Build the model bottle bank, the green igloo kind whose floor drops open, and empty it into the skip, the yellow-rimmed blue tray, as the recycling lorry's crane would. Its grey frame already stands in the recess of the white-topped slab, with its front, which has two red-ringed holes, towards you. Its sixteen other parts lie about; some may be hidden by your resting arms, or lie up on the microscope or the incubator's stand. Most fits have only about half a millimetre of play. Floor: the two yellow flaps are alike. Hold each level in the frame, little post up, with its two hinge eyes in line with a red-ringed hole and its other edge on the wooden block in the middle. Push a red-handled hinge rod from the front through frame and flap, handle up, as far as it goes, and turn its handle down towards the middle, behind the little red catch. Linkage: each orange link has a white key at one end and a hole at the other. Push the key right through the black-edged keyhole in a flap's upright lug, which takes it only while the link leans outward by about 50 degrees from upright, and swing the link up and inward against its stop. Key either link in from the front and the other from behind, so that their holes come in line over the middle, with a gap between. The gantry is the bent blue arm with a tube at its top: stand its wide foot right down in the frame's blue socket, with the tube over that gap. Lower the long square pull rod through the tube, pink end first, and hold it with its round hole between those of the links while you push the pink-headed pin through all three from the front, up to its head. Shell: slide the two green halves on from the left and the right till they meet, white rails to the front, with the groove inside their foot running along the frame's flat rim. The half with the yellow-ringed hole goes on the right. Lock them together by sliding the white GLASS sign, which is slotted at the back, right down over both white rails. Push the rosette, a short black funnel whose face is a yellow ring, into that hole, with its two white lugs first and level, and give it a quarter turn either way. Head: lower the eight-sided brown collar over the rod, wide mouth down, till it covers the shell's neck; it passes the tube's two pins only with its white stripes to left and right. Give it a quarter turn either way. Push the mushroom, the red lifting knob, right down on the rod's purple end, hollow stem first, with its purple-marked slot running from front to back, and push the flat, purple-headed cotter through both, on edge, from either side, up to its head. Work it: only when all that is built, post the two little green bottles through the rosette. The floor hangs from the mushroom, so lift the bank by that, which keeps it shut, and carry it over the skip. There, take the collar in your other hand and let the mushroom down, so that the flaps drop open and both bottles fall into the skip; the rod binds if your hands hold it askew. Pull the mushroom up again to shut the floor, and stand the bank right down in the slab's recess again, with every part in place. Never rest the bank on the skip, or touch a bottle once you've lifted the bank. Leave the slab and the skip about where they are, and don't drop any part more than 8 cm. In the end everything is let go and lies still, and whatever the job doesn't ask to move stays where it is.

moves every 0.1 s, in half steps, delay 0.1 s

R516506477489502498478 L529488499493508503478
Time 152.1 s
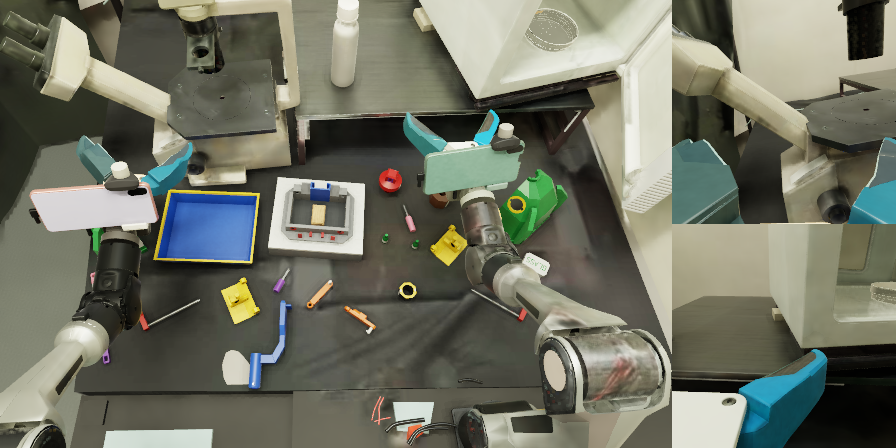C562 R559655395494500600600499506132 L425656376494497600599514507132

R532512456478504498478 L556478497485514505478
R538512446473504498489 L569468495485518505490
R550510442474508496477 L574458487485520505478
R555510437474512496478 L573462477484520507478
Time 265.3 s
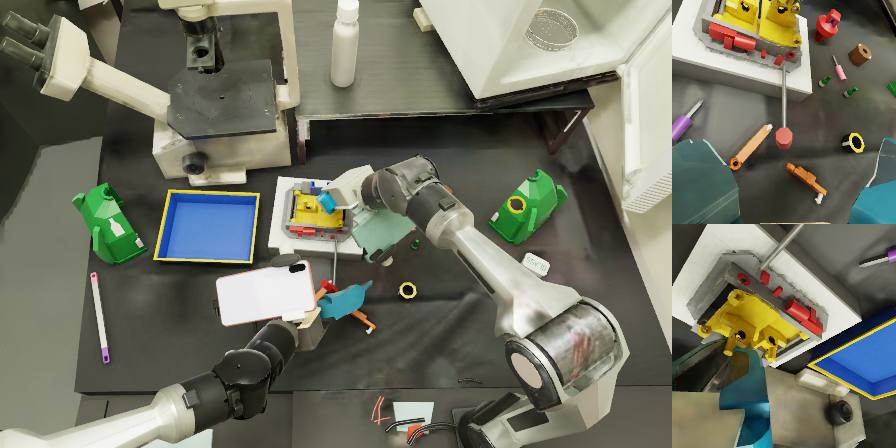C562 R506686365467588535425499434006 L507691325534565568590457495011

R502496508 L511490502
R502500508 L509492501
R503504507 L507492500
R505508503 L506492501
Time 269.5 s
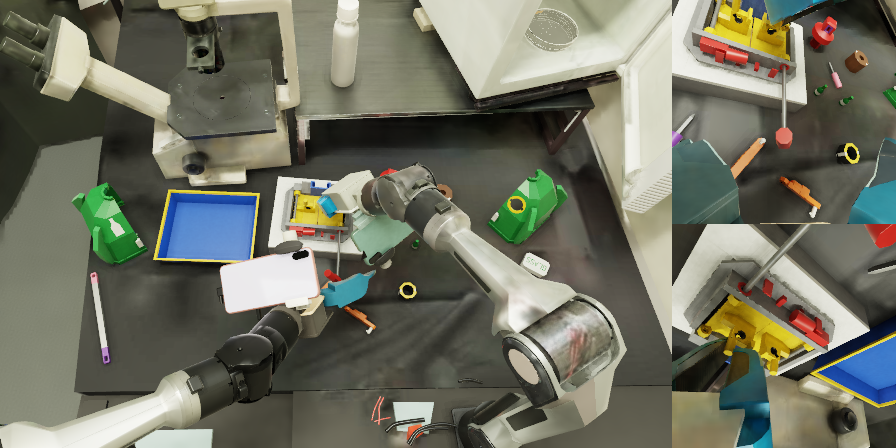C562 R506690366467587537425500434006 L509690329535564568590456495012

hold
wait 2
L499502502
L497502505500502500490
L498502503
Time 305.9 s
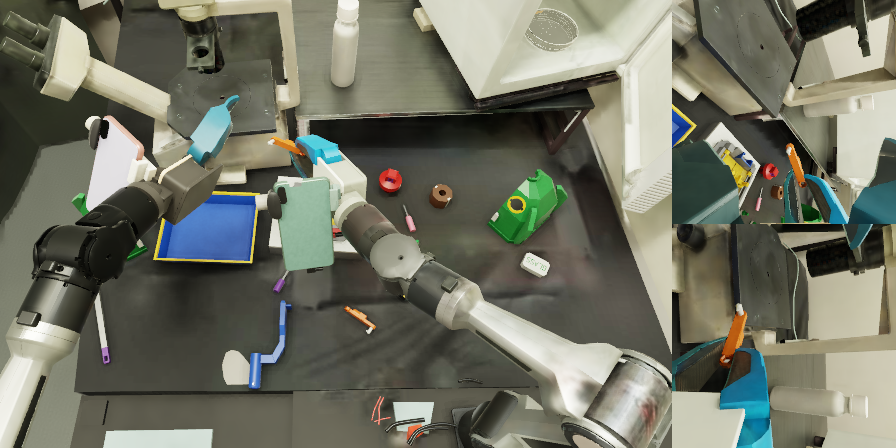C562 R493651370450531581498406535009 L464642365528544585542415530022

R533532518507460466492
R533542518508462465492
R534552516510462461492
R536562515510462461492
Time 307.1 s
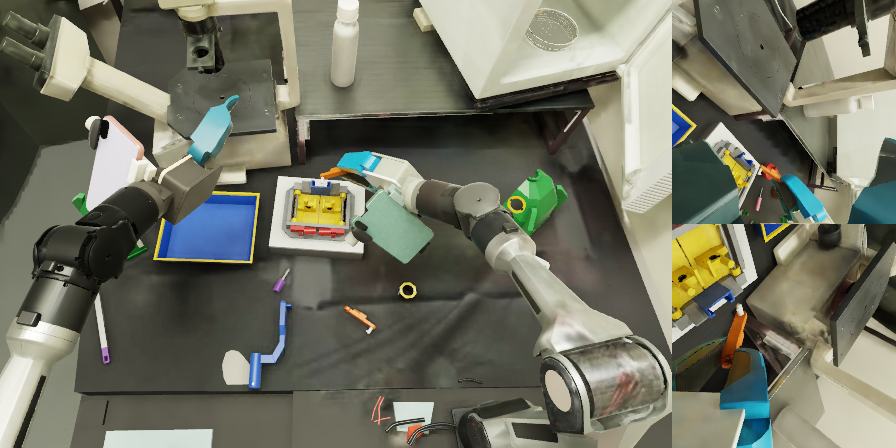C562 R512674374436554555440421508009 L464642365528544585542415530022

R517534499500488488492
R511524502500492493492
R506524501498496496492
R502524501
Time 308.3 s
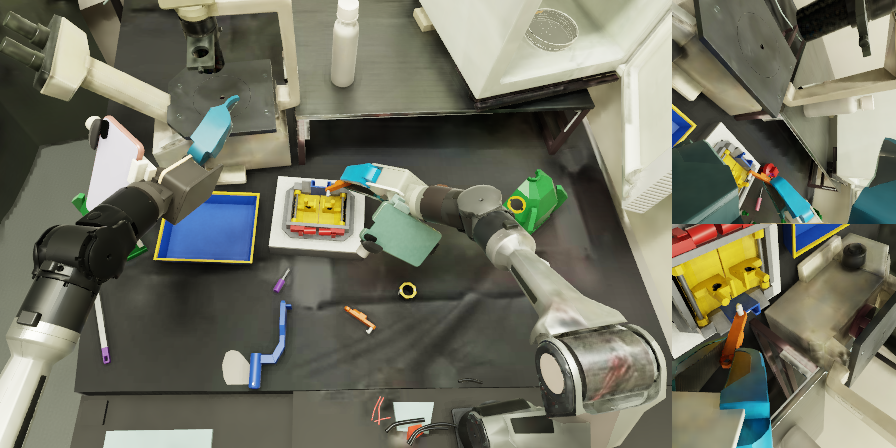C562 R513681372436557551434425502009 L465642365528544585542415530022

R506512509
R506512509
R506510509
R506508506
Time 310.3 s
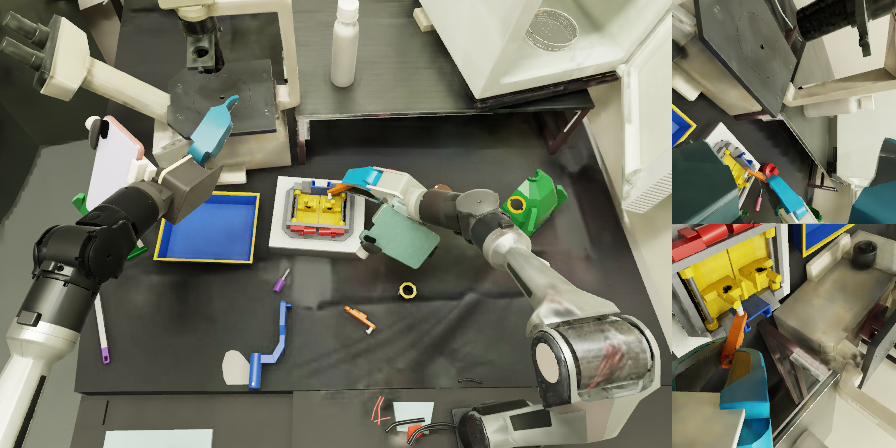C562 R514685373437558551434425504009 L464642365528544585542415530022

R500514500
R498508499
R496504495
R495502492
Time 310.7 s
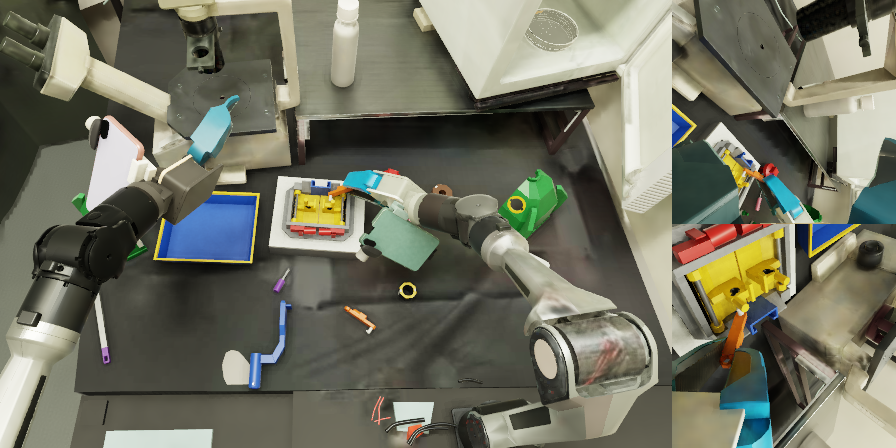C562 R515687373437558552434425503009 L464642365528544585542415530022

R496500491
R495498490
R494494491
R493492493
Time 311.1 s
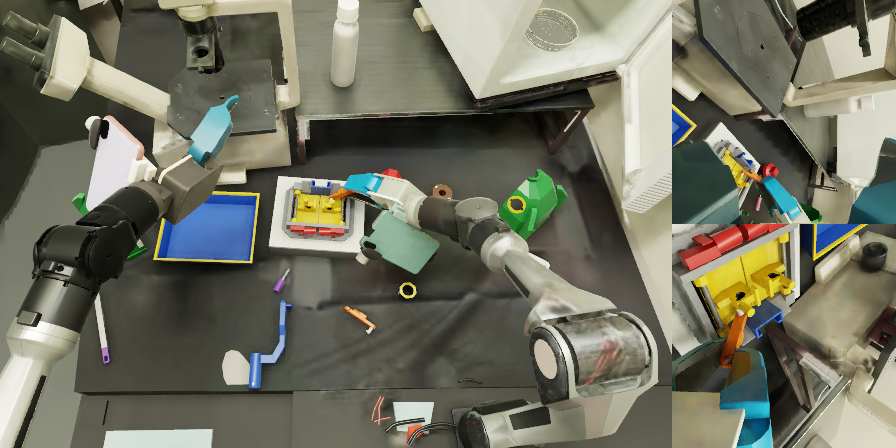C562 R515689373437558552434425504009 L464642365528544585542415530022

R491488495
R491488495
R493488496
R493486496
R491486495
R491486495
R491486495
R491486495
R491488495
R493490496
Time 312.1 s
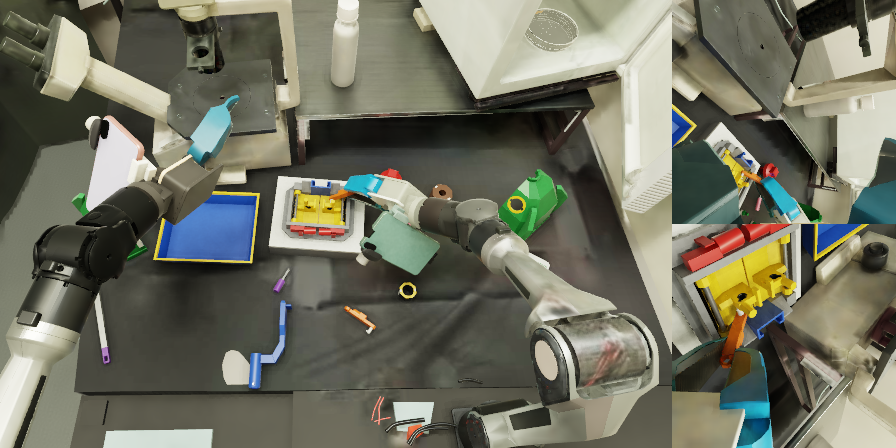C562 R516689372437558552434425504009 L464642365528544585542415530022

R495494497
R495496497
R495496497
R495496497
R495496497
R495496497
R495496497
R495496497
R495496497
R497498498
hold
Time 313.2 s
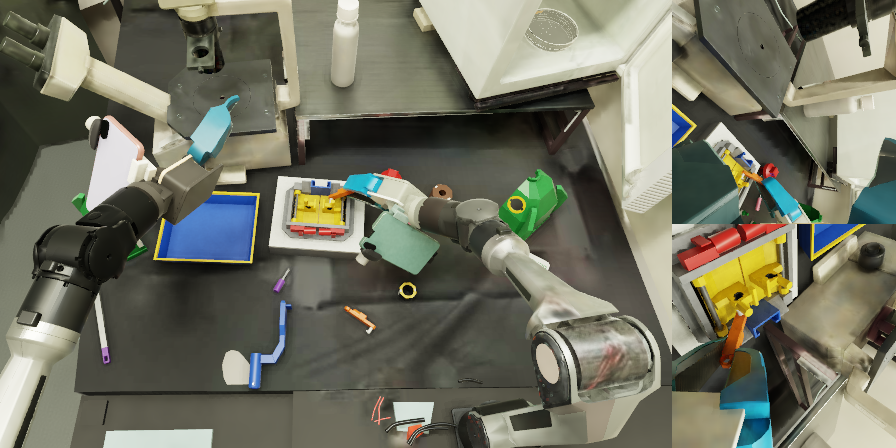C562 R515688372437558552434425503009 L464642365528544585542415530022

hold
hold
R497498498
R495496497502500501492
R495498497
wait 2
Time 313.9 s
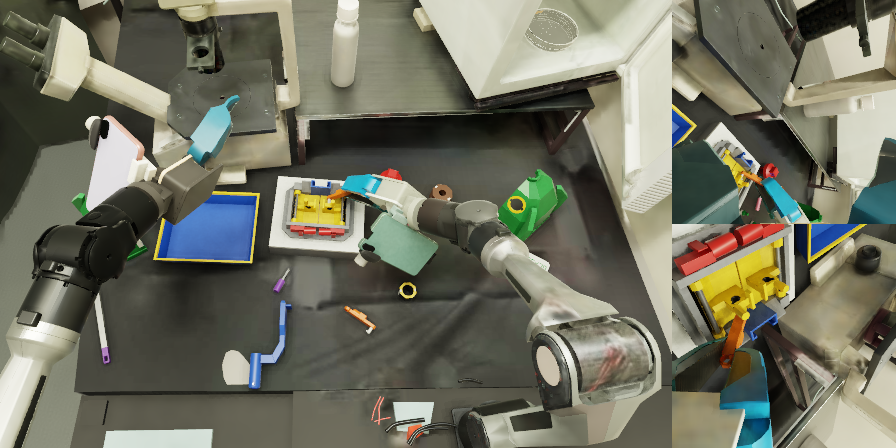C562 R514688371437557552434425503009 L464642365528544585542415530022

hold
hold
hold
hold
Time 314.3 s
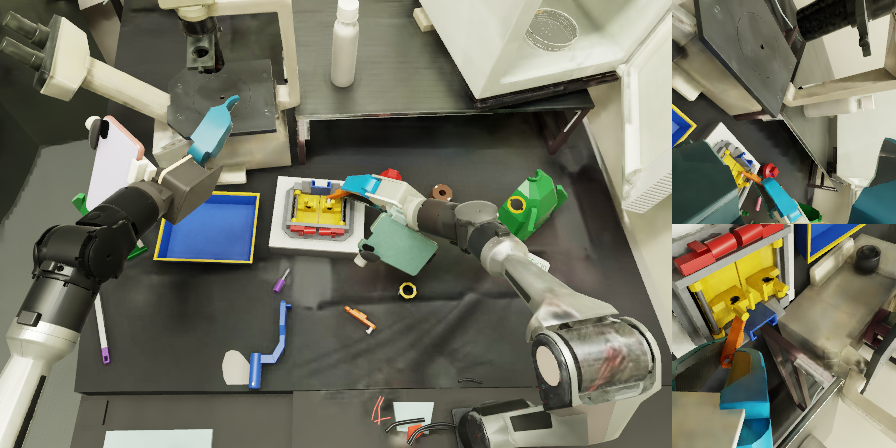C562 R514688372437557552434425503009 L464642365528544585542415530022

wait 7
R499500497
R500500496
R500500493
R499500490
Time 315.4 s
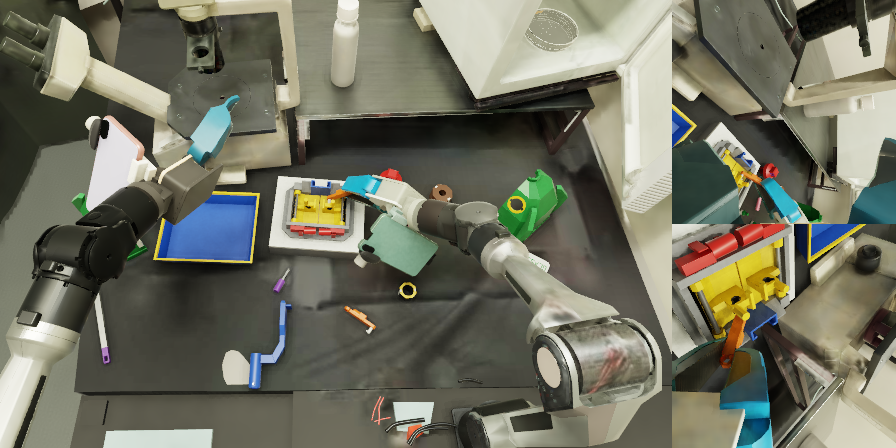C562 R514688371437557552434425503009 L464642365528544585542415530022

R499500490
R500500493
R499502494
R498502496
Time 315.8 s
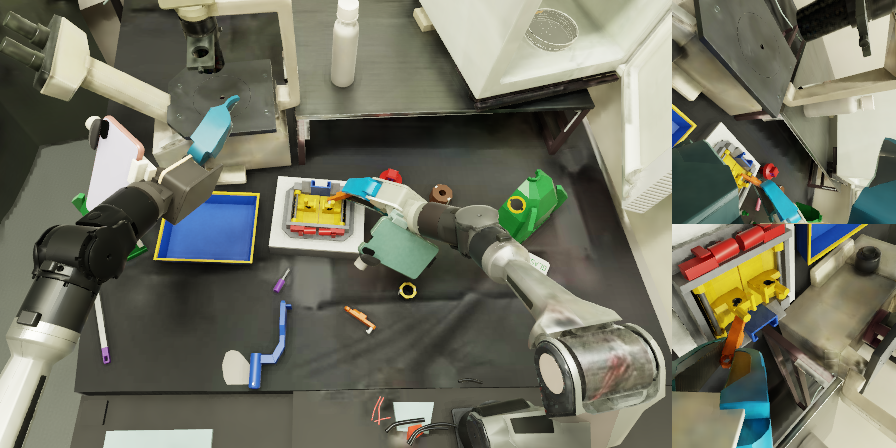C562 R515687370437557553434425503009 L464642365528544585542415530022

hold
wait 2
R499500494
R499502490
R498502487
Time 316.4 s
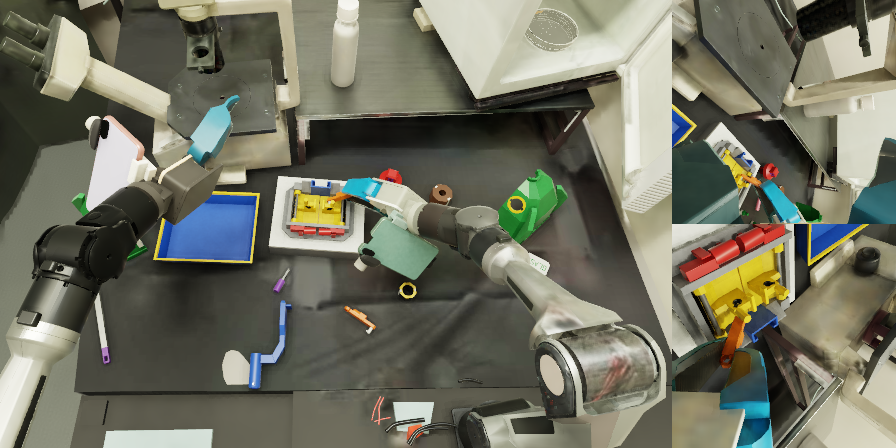C562 R514687370437557553434425503009 L464642365528544585542415530022

R497502486
R496502491
R499502494
hold
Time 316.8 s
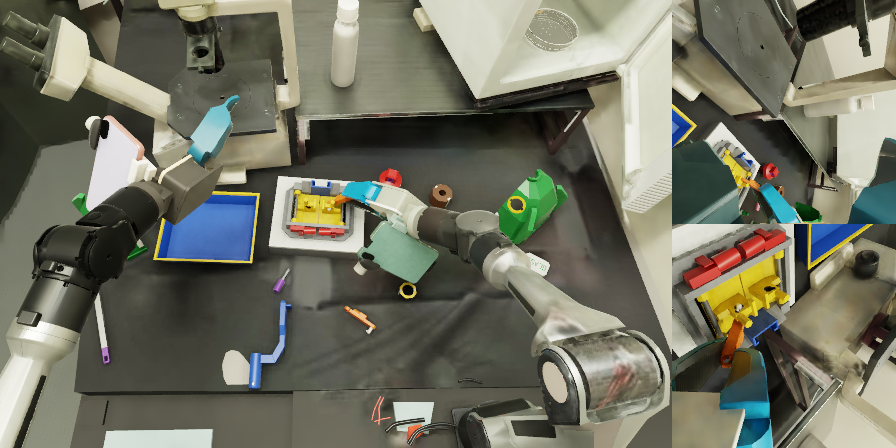C562 R514687368437557553434425503009 L464642365528544585542415530022

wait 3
R497500498499500490492
R496498500498500480492
R494494501498500473492
R495494504498500468492
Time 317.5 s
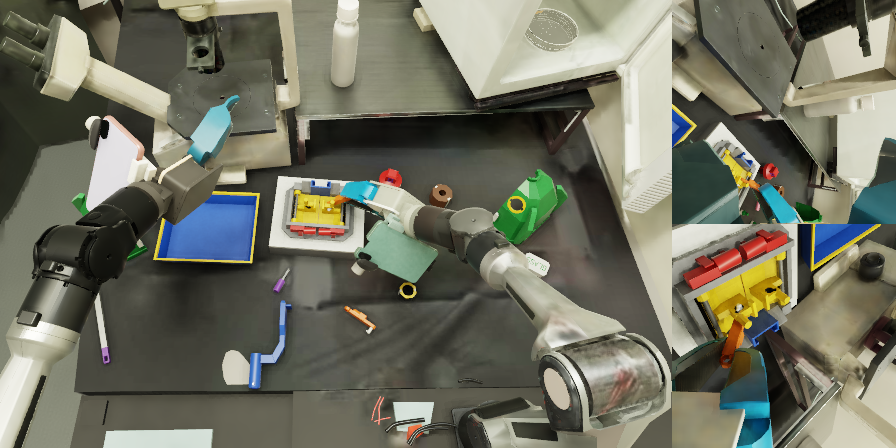C562 R514687368441561553430429503009 L464642365528544585542415530022

R495494504498502468492
R495494504498504468492
R495496504498502468492
R495496504497502470492
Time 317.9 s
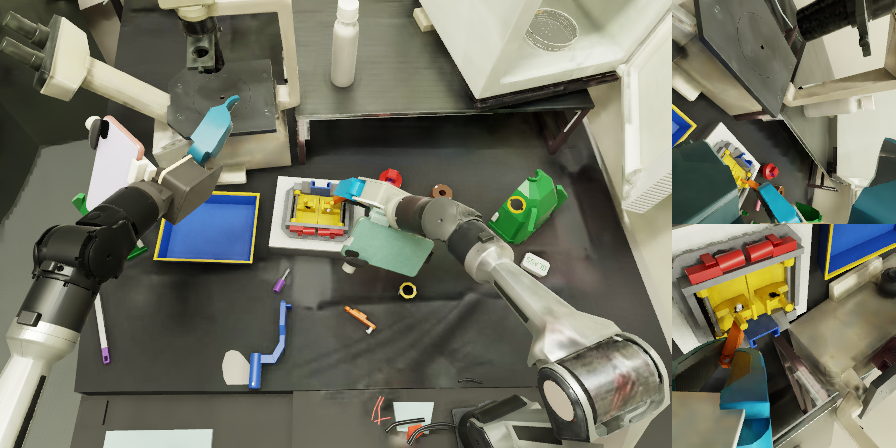C562 R512686367452571552418443502009 L464642365528544585542415530022

R497498505498502480517
R499500506499504490517
R500502507499504497512
R501500510
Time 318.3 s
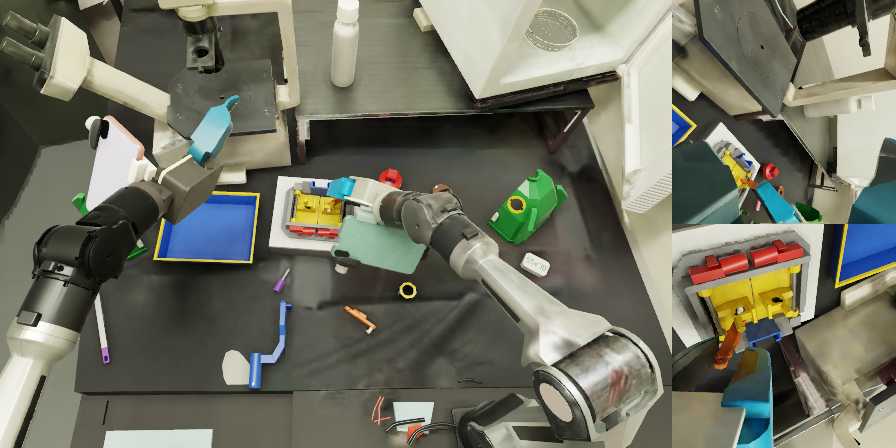C562 R512685367460576551412452502024 L464642365528544585542415530022

R500500512
R500498512
R500498512
R494496513501502494500
R490492513500502488500
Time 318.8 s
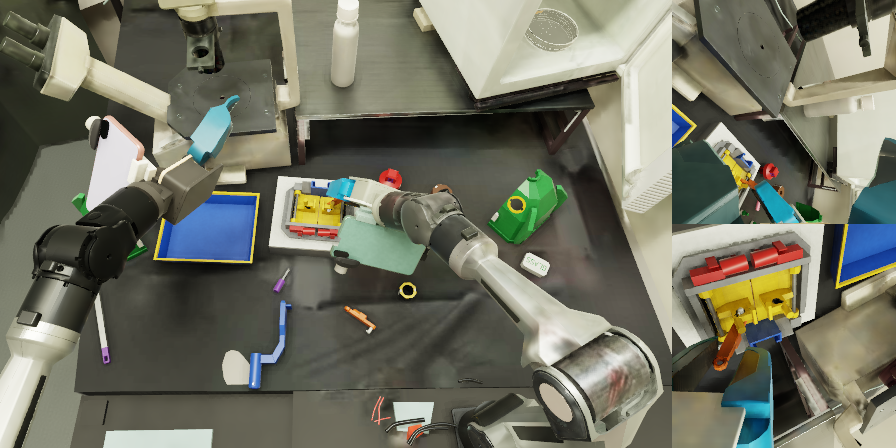C562 R512685367460576551412452503024 L464642365528544585542415530022

R485492512501502484500
R485492512501502484500
R485494512501502484500
R485496512501504484500
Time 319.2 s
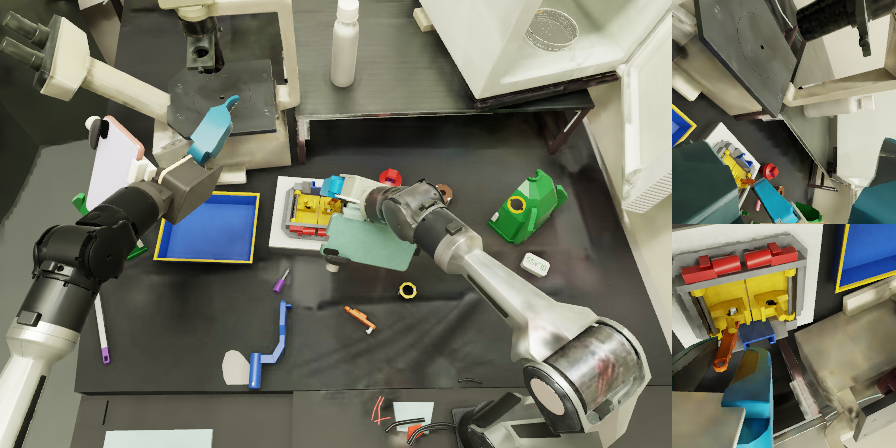C562 R509684367466580550409459503024 L464642365528544585542415530022

R485498512501504484500
R485498512502504482500
R485500512502504482500
R485500512502504482500
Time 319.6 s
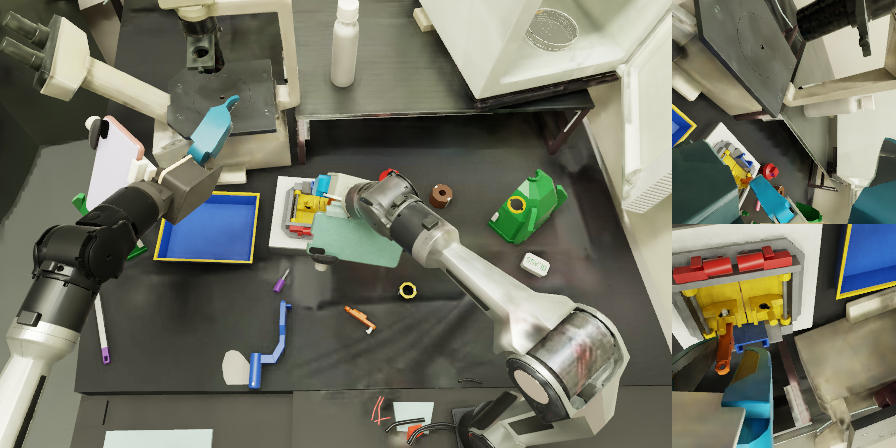C562 R506684367474583550405468503024 L464642365528544585542415530022

R487502513501504484500
R487502513501502484500
R487504513502502482500
R485504512502502482500
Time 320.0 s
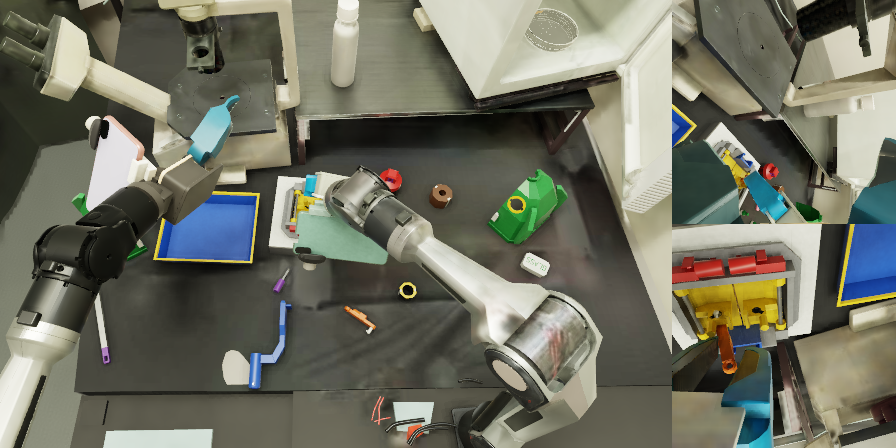C562 R503684367482585549403477503024 L464642365528544585542415530022

R493502512501504487500
R500500512501504494500
R502488508
R501478506
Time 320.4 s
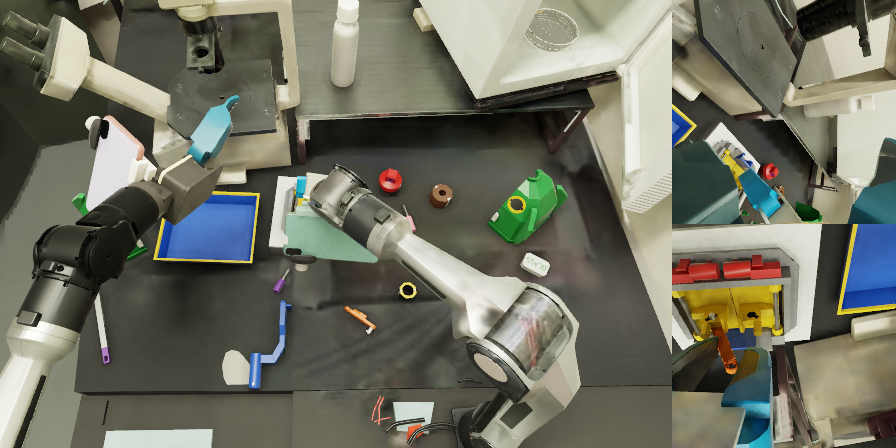C562 R501685367487586549401484503024 L464642365528544585542415530022

R502466504
R503456502
R503448499
R502444497
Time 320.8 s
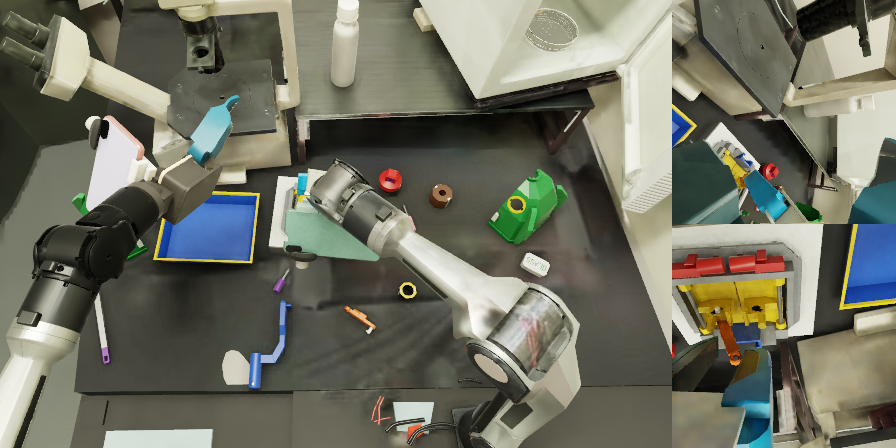C562 R502682366489587548401485504024 L464642365528544585542415530022

R500458500
R498474503
R499484506
R499488506
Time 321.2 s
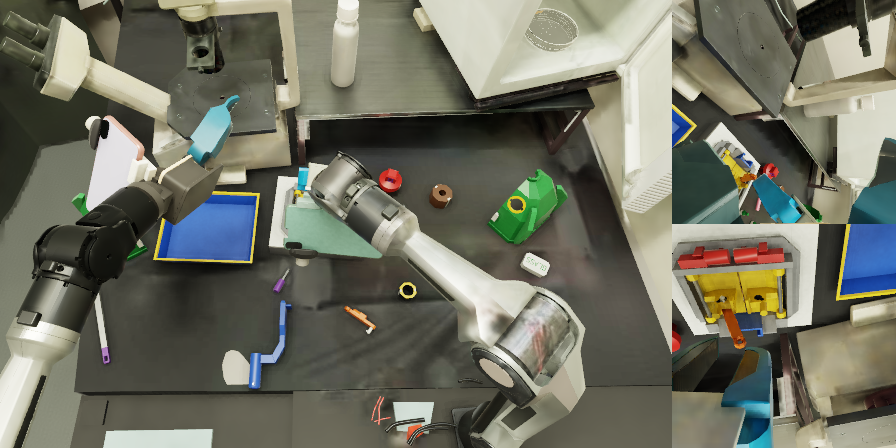C562 R503677366489587549401485504024 L464642365528544585542415530022

R498488508
R498488508
R498488508
R498488508
R498488508
R499490506
R500492504
R500496504
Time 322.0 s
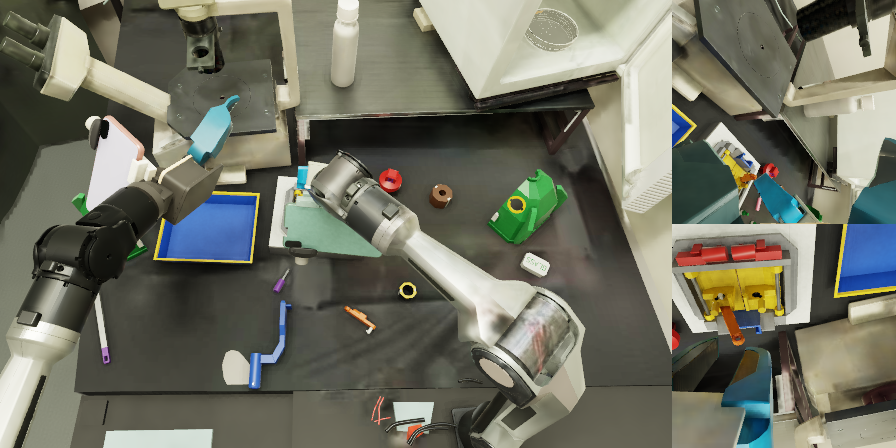C562 R502676366488586549401484504024 L464642365528544585542415530022

R501496503
R501496503
hold
R501496503
R501496503
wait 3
R509492494499512506500
R514486485496524514500
R524476472491542525500
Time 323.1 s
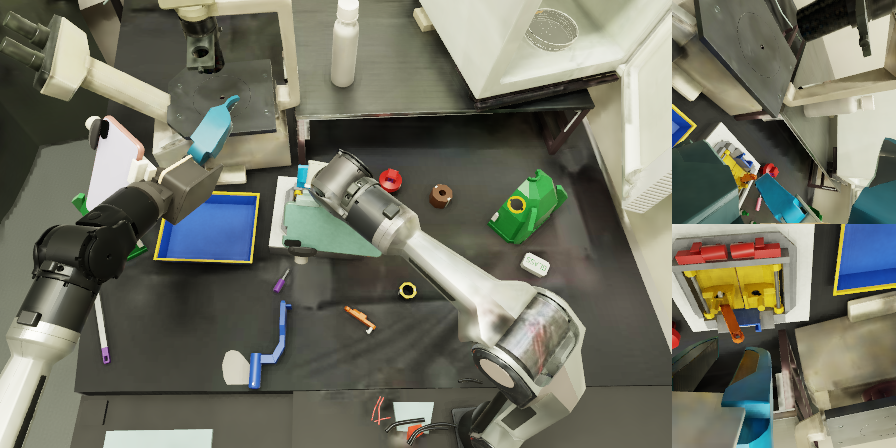C562 R503675366488586549402483506024 L464642365528544585542415530022

R531472461486554534500
R537480443482566541500
R539488433477572545500
R545510422470578545505
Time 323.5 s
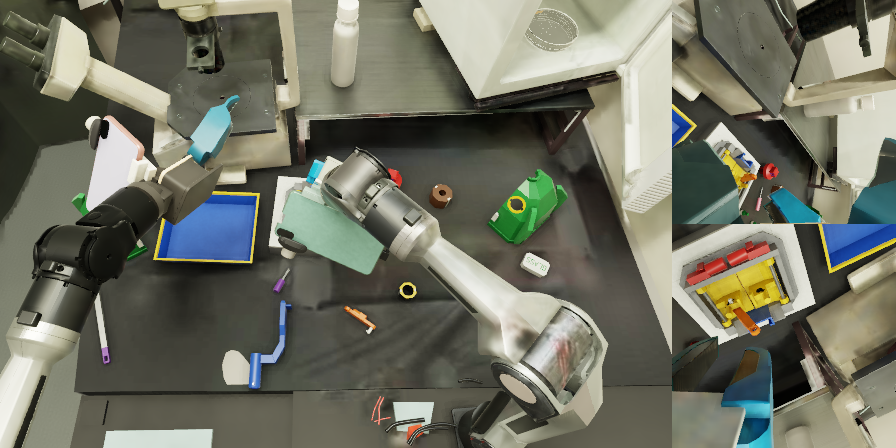C562 R506669359486586549413466535024 L464642365528544585542415530022

R547528416467580543505
R548552407461580540500
R548568403459580536500
R545582401460578531500
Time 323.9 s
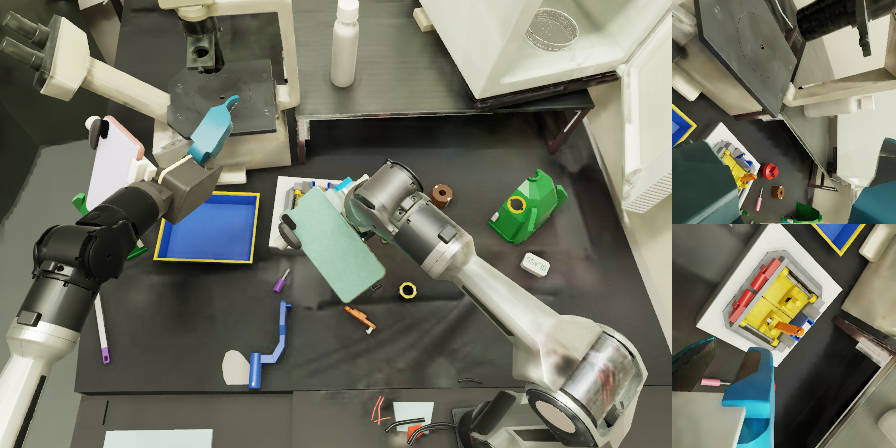C562 R513672346485590540446459573029 L464642365528544585542415530022

R539590402460578527500
R534592406461578525500
R532592407462578524500
R529588407463582522500
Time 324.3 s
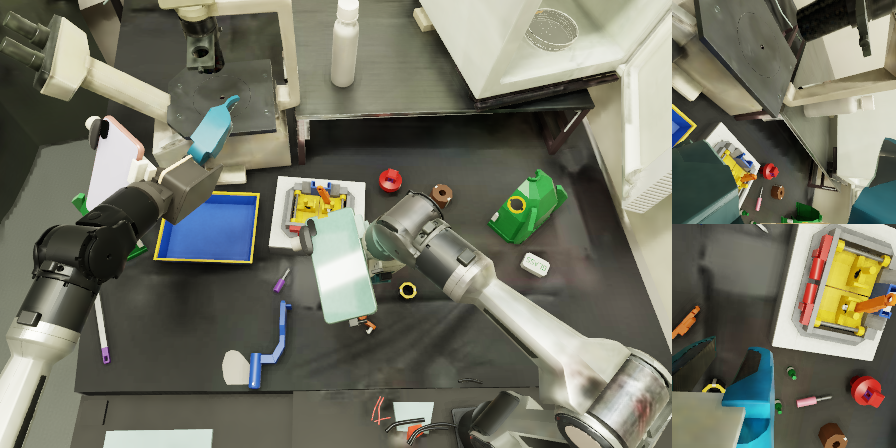C562 R521685329487596526488473595029 L464642365528544585542415530022

R527584406464586520500
R522570418468582518500
R518558429472576515500
R511540448479562511500
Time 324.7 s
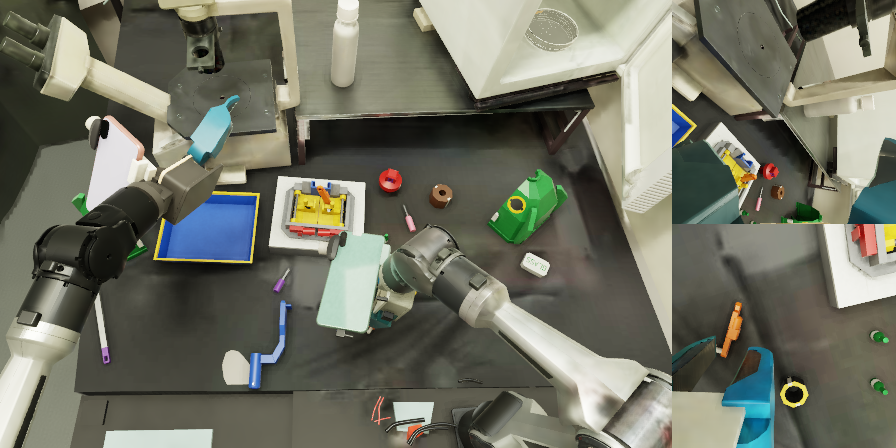C562 R526698315487598514532491594029 L464642365528544585542415530022

R505528461485548509500
R502518478490530505500
R500512488493516503500
R500508493496508502500
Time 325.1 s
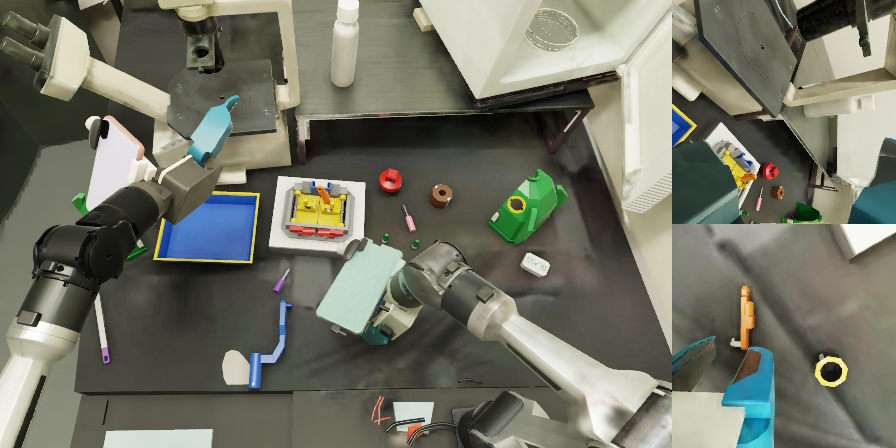C562 R527701309486599510554499584029 L464642365528544585542415530022

R500508496496506502500
R500508496497506501500
R501508494497506501500
R501508494
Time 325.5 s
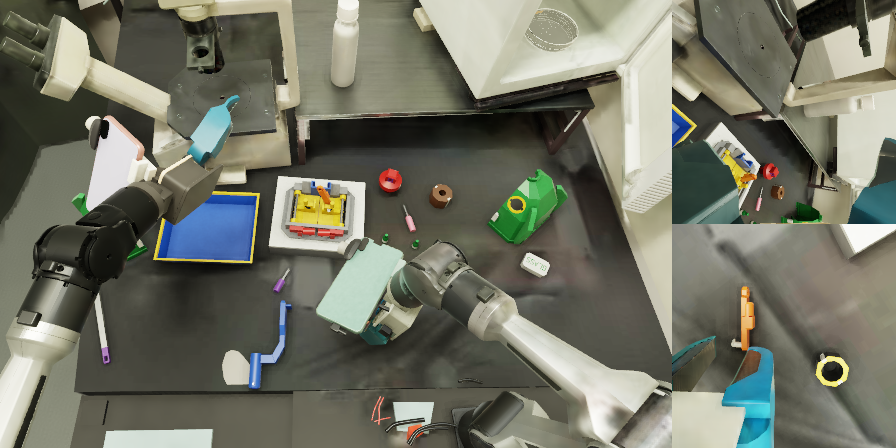C562 R527701309486598510555500584029 L464642365528544585542415530022

R501508494
R501508494
R501508494
R501508494
R500506496
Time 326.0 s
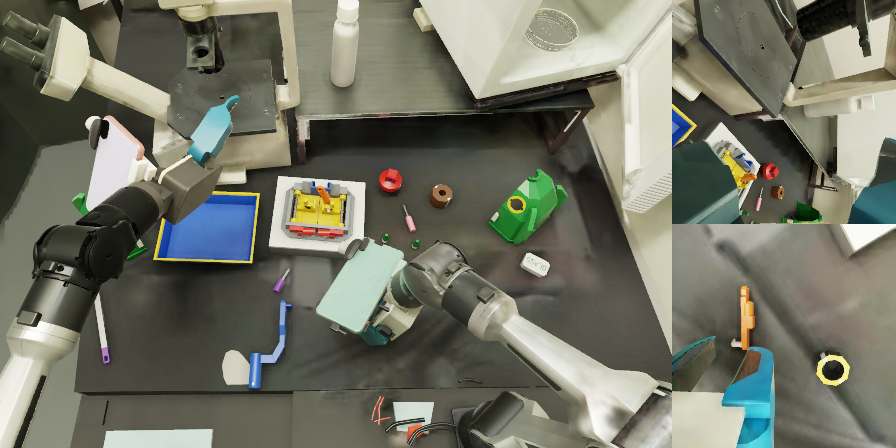C562 R527701309486598510555500583029 L464642365528544585542415530022

R499504497
hold
hold
R497514501
R496522500
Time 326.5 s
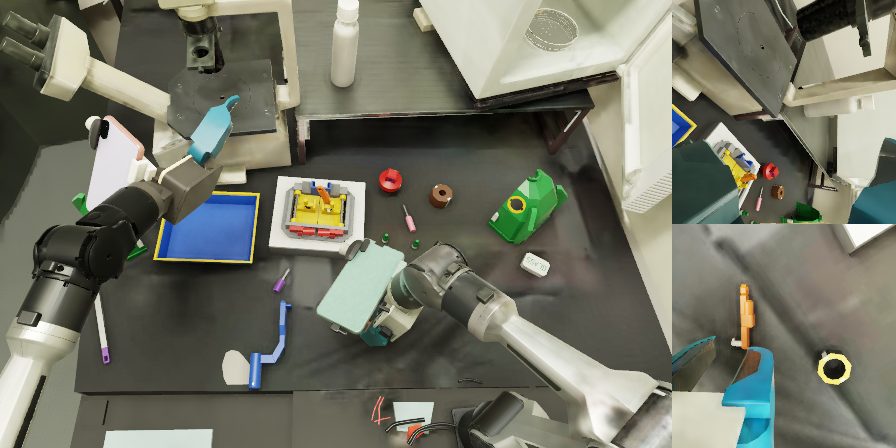C562 R528702309486599510556500583029 L464642365528544585542415530022

R493528500
R496524500
R497522498
R498522496
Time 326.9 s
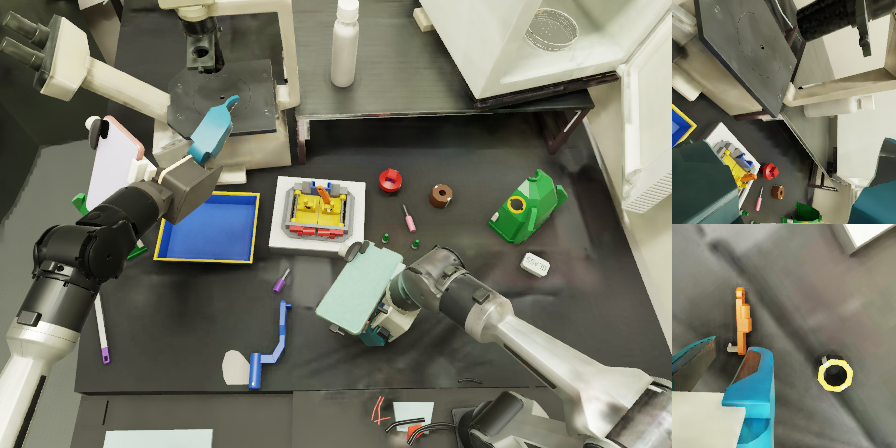C562 R527705309485598511557500582029 L464642365528544585542415530022

R499524497
R499522497
R499520497
R499520497
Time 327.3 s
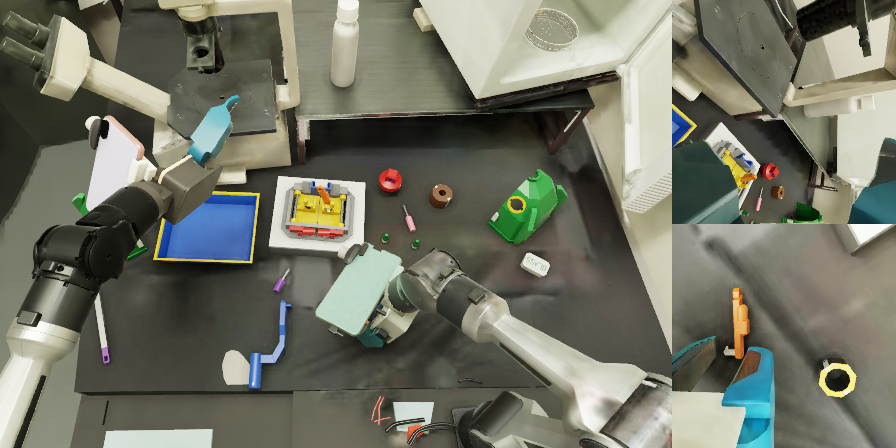C562 R527707310485598511557500582029 L464642365528544585542415530022

R499516497
R499512497
R500508496
R500508496
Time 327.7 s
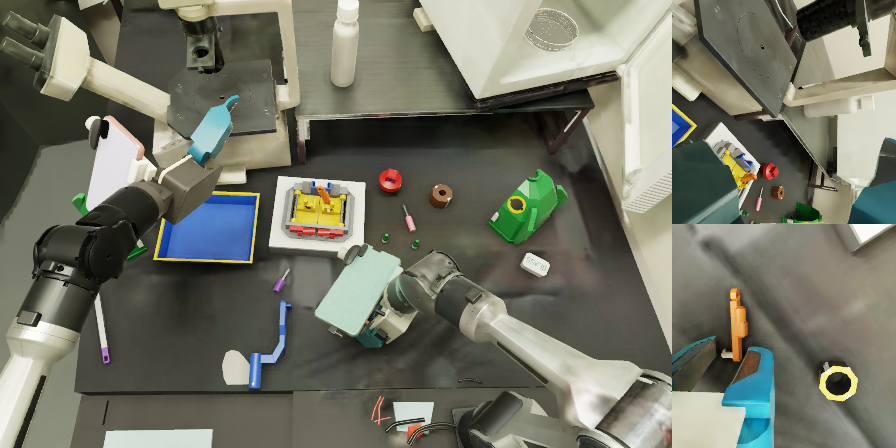C562 R527709310485598511557500582029 L464642365528544585542415530022

R500508496
R500508496
R500506496
R500506496
R500508496
R500508496
R500508496
R500506496
R500508496
R500506496
R500504496
R499504497
R499504497
R500504496
R501504498
R501504498
R499504497
R499504497
R501504498
R501504498498498499494
R501504498498498499494
